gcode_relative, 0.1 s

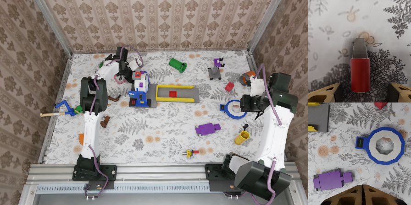R 238 -357 219, 48 9 -87, 0 -99 -10, 0. L 540 142 14, 28 -38 -88, -78 -62 2, 45. Camera -158 1 948, 49 3 -87, 0 -100 -3

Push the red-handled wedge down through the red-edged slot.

T2 G91 G1 X0.7 Y-0.7 Z-0.8 A0.0 B-0.2 C0.0 S44.0
